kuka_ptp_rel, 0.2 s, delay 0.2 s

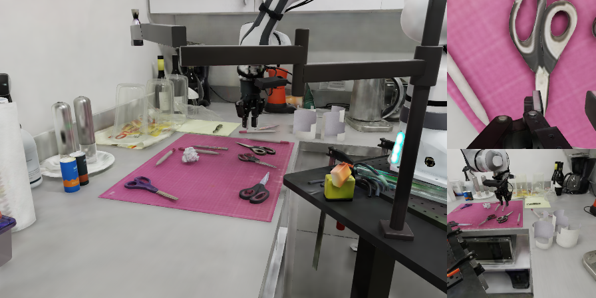R joints 11 31 6 -123 -5 153 3, 532 175 92, -3 2 -100, -31 95 2, 42. Camera -506 759 413, 86 -40 -33, -42 -91 0

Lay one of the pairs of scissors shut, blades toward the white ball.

PTP_REL {A1 -0.43, A2 -0.01, A3 0.39, A4 0.00, A5 -0.20, A6 -0.04, A7 -0.02}
GRIP(41.7)
